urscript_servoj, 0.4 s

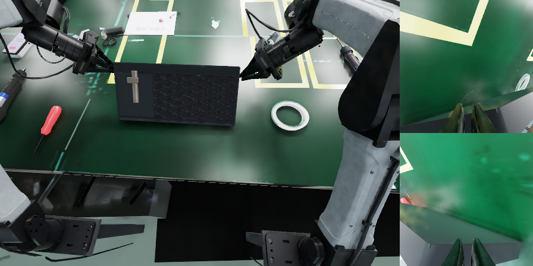R joints 4 131 113 -71 -45 23, 441 -161 104, -3 71 -70, -34 -67 -66, 10. L joints 5 126 107 -65 42 -21, 453 236 109, 13 -66 -74, 36 -67 65, 9. Camera 45 -69 521, 44 6 -90, 6 -100 -3
servoj([0.0674, 2.2880, 1.9741, -1.2332, -0.7885, 0.4088]) # right
rq_move(230) # right
servoj([0.0894, 2.1930, 1.8592, -1.1368, 0.7304, -0.3745]) # left
rq_move(231) # left

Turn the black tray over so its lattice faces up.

servoj([0.1160, 2.3704, 1.9600, -0.9598, -0.8993, 0.3827]) # right
servoj([0.0128, 2.2869, 1.8311, -0.9114, 0.8742, -0.3932]) # left
rq_move(230) # left
